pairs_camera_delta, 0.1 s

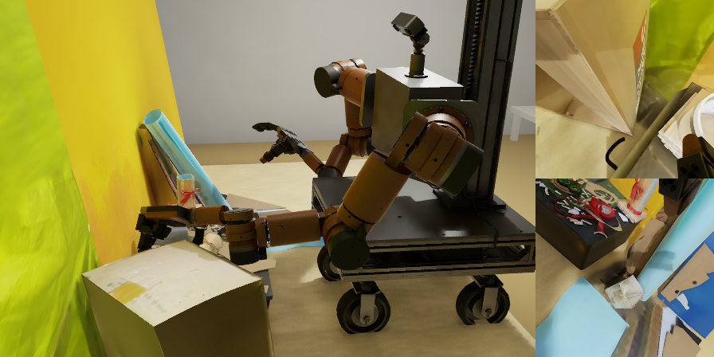R -15 -104 2392, -78 61 14, 10 34 -94, 150, tips -94 -46 167, -184 -207 115, -160 -231 112, -37 -91 42, -19 -109 35. L -296 233 1670, -8 100 1, -100 -8 -3, 79, tips -92 65 156, -132 159 148, -97 167 151, -37 91 43, -19 109 35. Camera 911, 0 -94 -34

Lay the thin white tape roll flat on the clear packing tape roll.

R: index index_x=+0 index_y=+0 index_z=+1 middle middle_x=+0 middle_y=+0 middle_z=+0 ring ring_x=+0 ring_y=+0 ring_z=+0 little little_x=+0 little_y=+0 little_z=-1 | L: position x=+0 y=+3 z=+0 rotation rx=-0.4 ry=+0.0 rz=+0.1 grip=-1 thumb thumb_x=+0 thumb_y=+0 thumb_z=+0 index index_x=+0 index_y=+0 index_z=-1 middle middle_x=-1 middle_y=+1 middle_z=+0 ring ring_x=+0 ring_y=+0 ring_z=+0 little little_x=+0 little_y=+0 little_z=+0
